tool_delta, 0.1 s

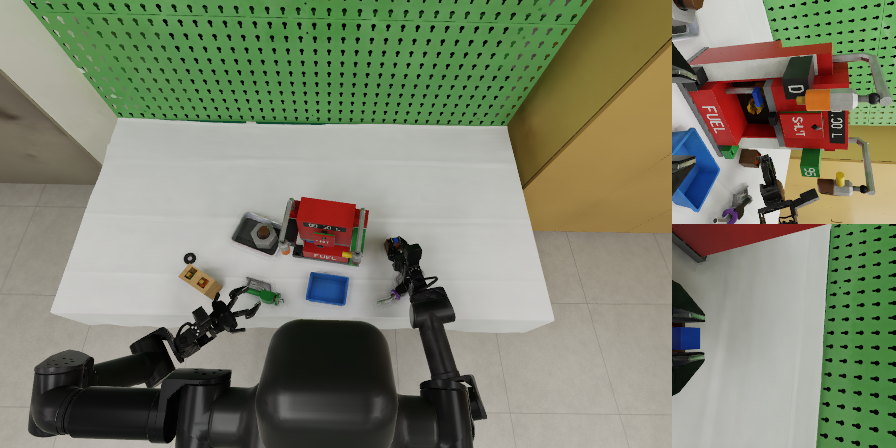R 238 1163 463, -20 38 90, 98 0 21, 21. L -238 1045 232, 74 18 65, 66 0 -75, 55. Camera 1249, 2 91 42, 100 -2 0

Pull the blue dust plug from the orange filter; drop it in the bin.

R502500500500500500479 L500500500500500500501
